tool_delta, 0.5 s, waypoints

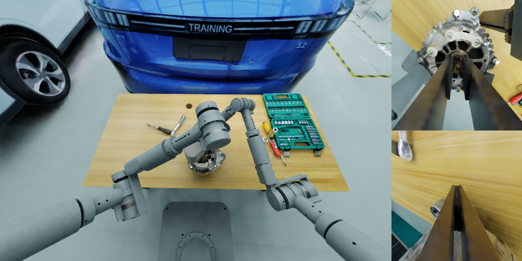R 9 668 275, -47 88 -11, 88 47 -1, 0. L 26 552 170, 0 100 -1, 67 0 74, 13. Base. Head 0 63. Camera 710, 0 89 45, 100 0 0

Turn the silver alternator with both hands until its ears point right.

R499495502500500495500 L500500500500500495497 B500500501 E500499
